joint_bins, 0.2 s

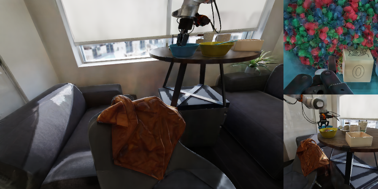R joints -9 23 4 -87 8 115 -66, 697 -39 36, 8 14 -99, -85 53 1, 46. Camera 178 525 147, 77 -42 -48, -51 -86 -6

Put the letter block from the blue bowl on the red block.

128 128 128 128 128 128 128 126
